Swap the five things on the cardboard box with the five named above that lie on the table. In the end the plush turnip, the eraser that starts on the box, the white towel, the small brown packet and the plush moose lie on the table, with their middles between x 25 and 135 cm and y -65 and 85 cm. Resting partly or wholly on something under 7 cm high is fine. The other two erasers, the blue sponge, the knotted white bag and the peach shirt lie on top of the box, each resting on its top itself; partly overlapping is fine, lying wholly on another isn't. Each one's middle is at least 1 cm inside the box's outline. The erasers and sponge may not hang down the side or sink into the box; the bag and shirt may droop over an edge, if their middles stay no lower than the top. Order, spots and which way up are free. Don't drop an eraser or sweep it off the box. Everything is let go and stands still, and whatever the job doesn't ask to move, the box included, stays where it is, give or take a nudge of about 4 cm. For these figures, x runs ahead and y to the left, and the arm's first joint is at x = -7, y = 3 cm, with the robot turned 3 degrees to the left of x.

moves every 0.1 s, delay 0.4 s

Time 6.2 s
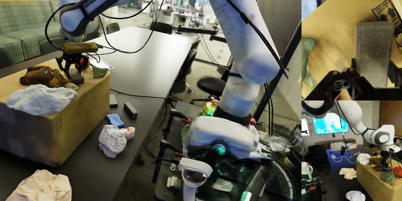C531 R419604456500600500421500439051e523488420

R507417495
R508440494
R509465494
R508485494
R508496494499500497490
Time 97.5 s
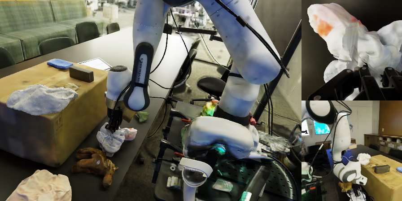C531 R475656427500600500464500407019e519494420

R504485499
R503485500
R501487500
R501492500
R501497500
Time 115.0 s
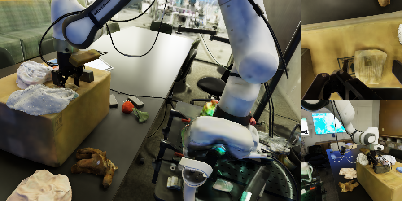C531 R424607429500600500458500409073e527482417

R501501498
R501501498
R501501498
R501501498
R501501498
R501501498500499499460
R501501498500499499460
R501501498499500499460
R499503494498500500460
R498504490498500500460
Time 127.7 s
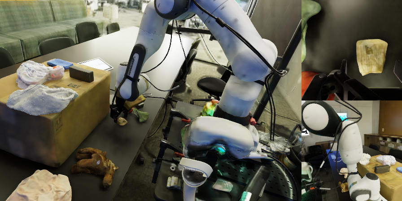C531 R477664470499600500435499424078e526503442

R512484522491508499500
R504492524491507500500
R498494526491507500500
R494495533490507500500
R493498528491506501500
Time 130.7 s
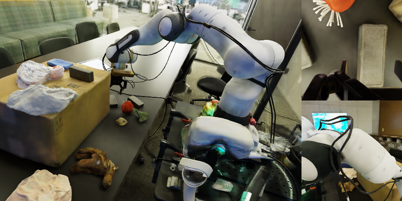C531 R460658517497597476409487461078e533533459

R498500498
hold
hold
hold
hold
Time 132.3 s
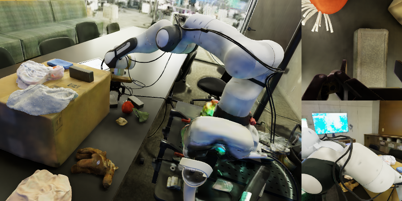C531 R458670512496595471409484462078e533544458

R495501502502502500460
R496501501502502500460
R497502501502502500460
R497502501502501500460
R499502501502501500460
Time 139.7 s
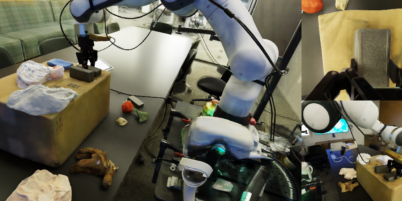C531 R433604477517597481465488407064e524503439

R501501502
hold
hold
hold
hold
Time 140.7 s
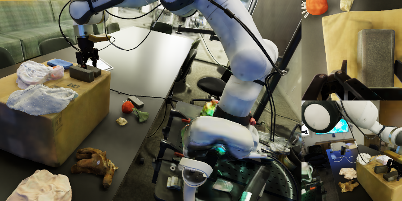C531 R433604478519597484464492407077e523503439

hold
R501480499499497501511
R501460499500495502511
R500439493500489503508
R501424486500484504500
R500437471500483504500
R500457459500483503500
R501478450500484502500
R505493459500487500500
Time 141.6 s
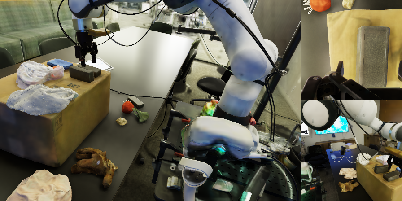C531 R431592478517598486471492405088e524499437

R504498460501488501500
R502499461501487503500
R499498457502486504500
R502497465502488503500
R501496462502488503500
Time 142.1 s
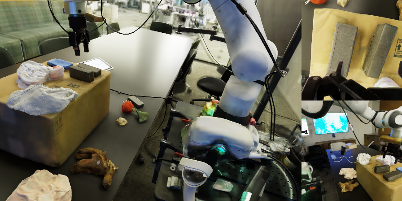C531 R427581463515598489489491401088e527489430

R501496460502487504500
R499496456502486504500
R501497465502489503500
R501496463502488503500
R500496461502488504500
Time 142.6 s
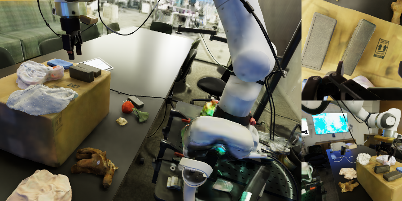C531 R423581449513599491503491400088e527486426

R498496457502486505500
R500497465502488504500
R500497463502488504500
R499497462502487504500
R498496457502486504500
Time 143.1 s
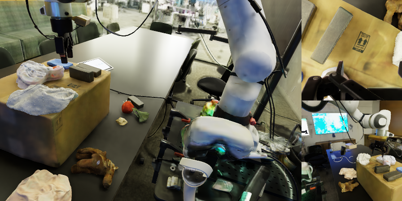C531 R419580434510599494516492402088e528483421

R500497465502489503500
R499496464502488504500
R498496463502488504500
R498496462502487504500
R499497466502488504500
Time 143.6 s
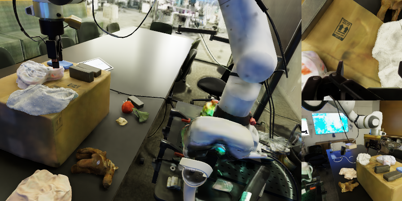C531 R416579419507600496529494404088e527481417

R500497470502489504500
R501497476502491503500
R502497480502492503500
R502497484502493503500
R502497486501494503500
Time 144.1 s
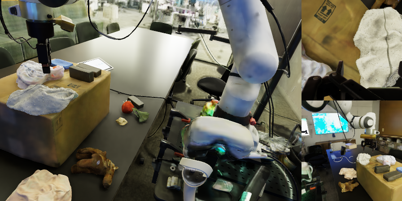C531 R413579407504600497539496408088e526481413

R503498488501494502500
R503498489501495502500
R503498489501495502500
R503498488501495502500
R503498490501495502500
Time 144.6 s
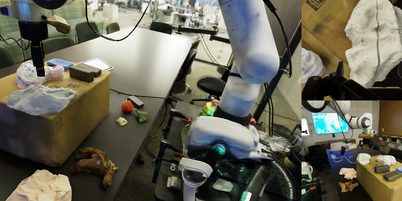C531 R412578401502600499545498411088e526481411

R503499493501496502500
R504499496501497502500
R504499498501497502500
R504499498501497501500
R505499498501497501500
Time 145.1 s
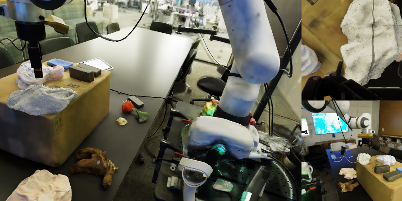C531 R411578398501600499547498412088e526481410

R505499498
R505498499
R504498500
R503498502
R501499502
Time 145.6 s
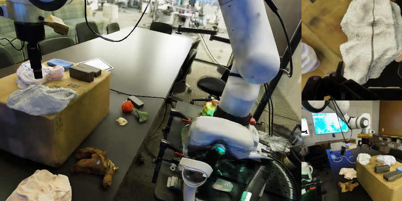C531 R411578398501600500549499413088e526481410

hold
hold
hold
R498501499
R498501499
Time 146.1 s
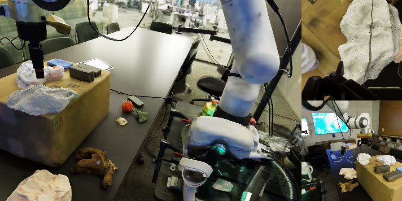C531 R413577398500600500550500413088e527479410

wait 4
R509511501
R520522503
R522523504
R521531504
R517534504
R513534503
R509536503
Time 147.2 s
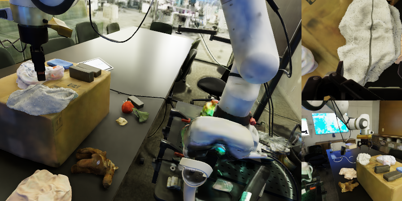C531 R415582398500600499550499413088e527479411

R505538503
R502533504
R501528503
R500517503501503500460
R499509503501503501460
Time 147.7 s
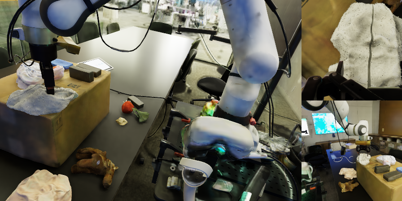C531 R419595398500600499551499414088e527480412

R499503503501503501460
R501504503502503500460
R503509502501503499460
R506515502501503498460
R507519502501503497460
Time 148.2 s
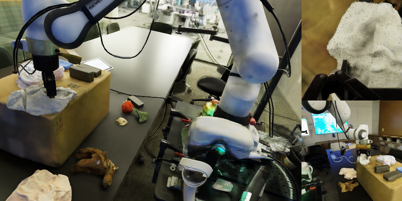C531 R418599398499600499551500414063e525482413

R509523503500503496460
R509524503500502496465
R509524503500502496467
R509524503500502496468
R509524503500502496468
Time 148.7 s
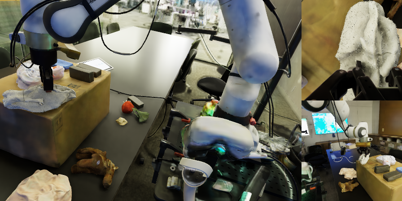C531 R417596398497600499551501414034e527481412

R509524503500502496490
R509524503500502496490
R509524503500502496490
R509524503500502496490
R509511503500502496490
R509497503500502496490
R509473503500502496490
R509450503500502496490
R509433502500502496490
R508422500499502497490
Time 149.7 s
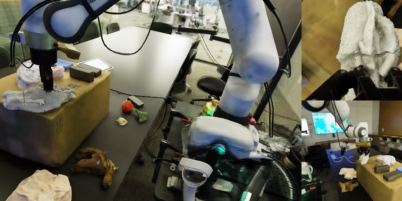C531 R417595398497600500551501414033e528479412

R508441499499501497490
R508464498498501497490
R508485498498501497490
R508497497497501497490
R507499497497501497490
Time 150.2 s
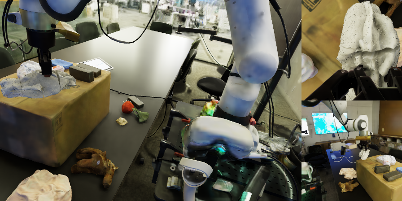C531 R417575400497600502550503413033e532475410

R507499497497500497490
R505499498497500497490
R503498499
R501497500
R499497500
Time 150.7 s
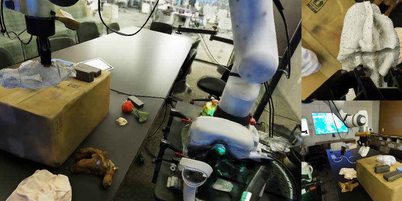C531 R419573399499600501549501413032e534473410

R498497500
R499498500
hold
hold
hold
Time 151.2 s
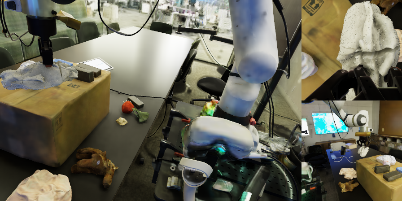C531 R419573399501600499549499413032e534473410

hold
R513500505501503500490
R527500512501505500490
R535500516501506500490
R544500521501508501490
R548499522501509502490
R552500523502509503490
R541500518502507503490
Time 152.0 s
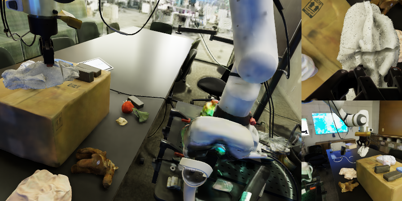C531 R423573401502600498548498412032e536471410

R542500518502506503490
R544501518502507503490
R548501521502508503490
R539501518502506503490
R540501520503506504490
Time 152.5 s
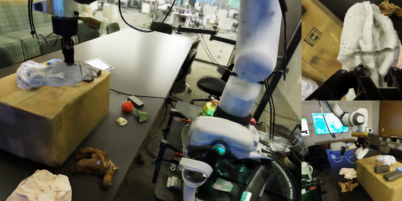C531 R438572408503600498538497408032e548463408

R542501521503507504490
R547502524503508504490
R538501520502506503490
R539504521503506503490
R540509521502507504490
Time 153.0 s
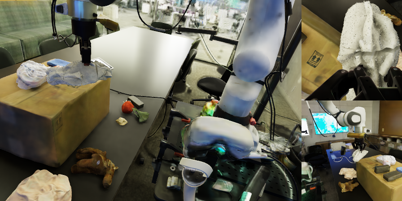C531 R451573413503600498531497405032e558458404

R544513523502508504490
R536511520502506503490
R533518519503506503490
R529526517503507504490
R530535516503508504490
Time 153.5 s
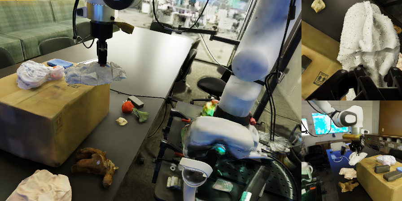C531 R463574418503600497524497403032e565456400

R524528513502507503490
R519532511502508503490
R513536509502509503490
R510544508502510503490
R508538507502508502490
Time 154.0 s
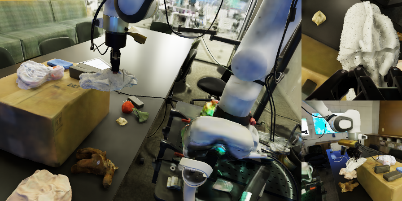C531 R474584423502600498517498402032e568455399

R506541508502507501490
R505544510503508501490
R505549510503509502490
R504540508503507502490
R504543506502507502490
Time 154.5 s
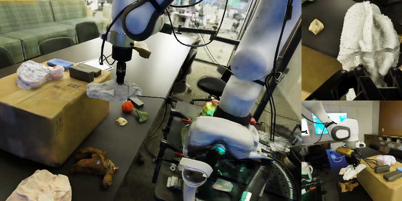C531 R478596424501600497509497400032e564456403

R503544505502507502490
R503549505502508502490
R503540502502506502490
R502543500501507501490
R500544499501507502490
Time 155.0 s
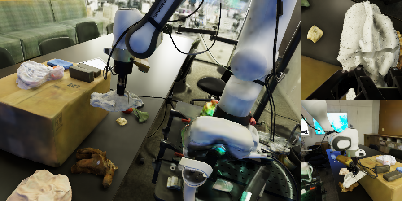C531 R480610427501600499500499400032e555460410

R498549500502508502490
R497539500501506502490
R496542499501505502490
R495544499501505502490
R495550500502505502490
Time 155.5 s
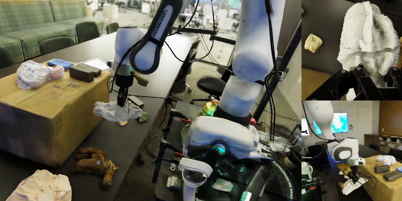C531 R482625427502600499492499400032e545467416

R496541499501504502490
R496543498501502502490
R495545499
R495547500
R496540499
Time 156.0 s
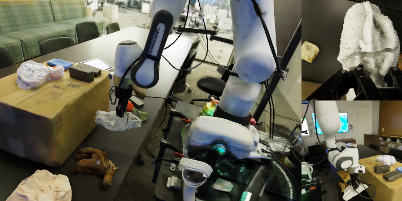C531 R482639427502600499486499401032e534477420

R496538498
R496533498
R496529499
R496525499
R496521499
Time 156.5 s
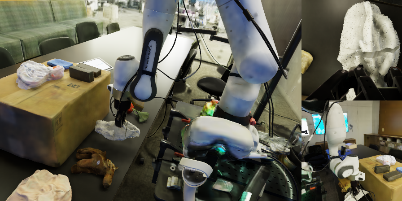C531 R482652428502600499486499401032e525486421

R497518499
R497513498
R498512498
R498512499
R498515499
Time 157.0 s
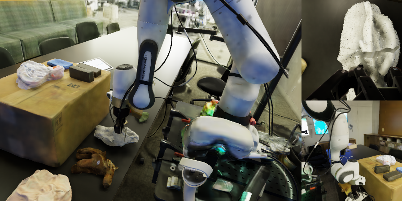C531 R482660428502600499486499401032e520493421

R499517499
R499517499
R499516499
R499516499501501502540
R499516499501501502540
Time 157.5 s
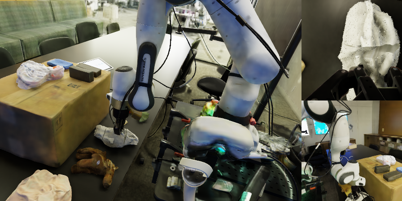C531 R482661428502600499486499401032e519495421

R499516499501501502540
R499515498501500502532
R500512498501500501523
R500507499501500501515
R501503498500500500506
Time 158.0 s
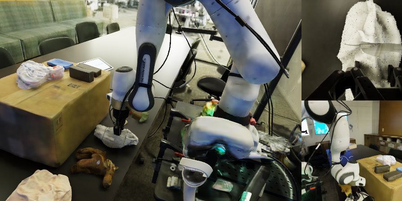C531 R481663428501600499485499401053e518496421

R502500495
R502499495
R502499495
R502499495
R502499495
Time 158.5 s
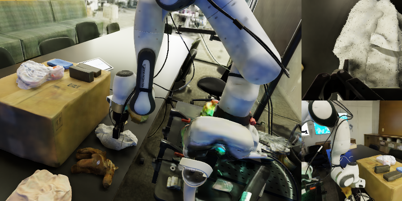C531 R481665428500600501485501401072e516499420

R502499495
R502499495
R502499495
R502499495
R502499495
R502499495
R502499495
R502499495
R502499495
R502499495
R502499495
R502499495
R502499495
R502498495
R502498495
R502479495
R502459495
R500438491499499500516
R500420486499498499516
R504428487499499498514
R504442477499497498505
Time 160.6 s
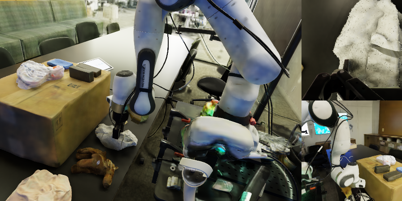C531 R480665428499600501485501401072e518497420

R503459468499495497500
R500471458499494497500
R495478453500493497500
R492481452500493497500
R488483453501493498500
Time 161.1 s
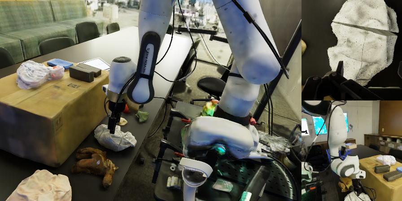C531 R475648423497600500488500401088e523486417

R492483468501495498500
R491485470501495498500
R490486469501495497500
R487487463501494497500
R490488470501495498500
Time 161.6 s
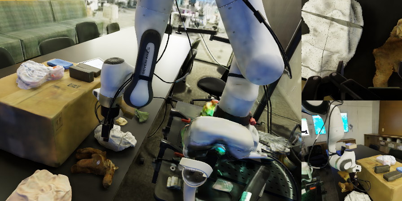C531 R469646405498600499497499400088e523484409

R489490467501495498500
R489491466500495498500
R486491462500494498500
R490491471500495498500
R488491469501495498500
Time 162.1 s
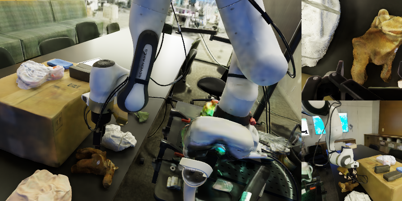C531 R463645393498600499504500400088e521485403

R487491467501495497500
R484490462501494497500
R488490470501495498500
R487490468501495498500
R487490467501495498500
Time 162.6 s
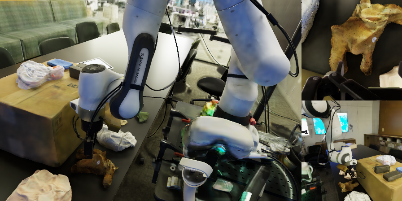C531 R457646380498600499510499401088e519488397

R484490462501494498500
R487490471501495498500
R485490470501495498500
R482490469501495498500
R478489465501494498500
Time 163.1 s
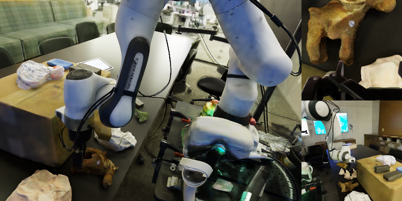C531 R452646368498600499516499401088e517491393

R483489472501495498500
R479489472501494498500
R477490473501494498500
R474489473501493498500
R476489476501493498500
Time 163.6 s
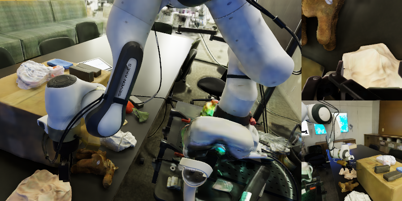C531 R445646355498600499522499402088e515495388

R478489480501494498500
R480489484501494498500
R483489488500494498500
R485488490500495498500
R488487492500495498500
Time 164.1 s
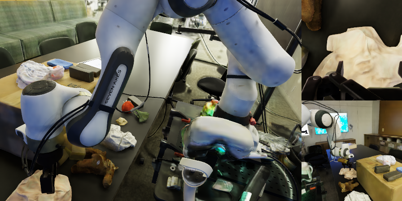C531 R436647345499600500527500404088e512502384

R490487493500495498500
R492486492500495498500
R493485492500496498500
R493485493501496498500
R495485495501496498500
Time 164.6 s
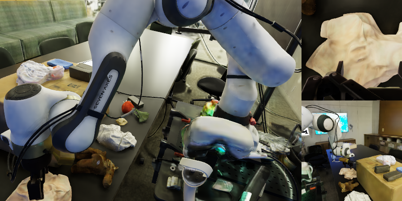C531 R431647342498600499529500404088e511506382

R497485496500496498500
R499485498500497498500
R500484500500497498500
R500484500500497498500
R501483500500497498500
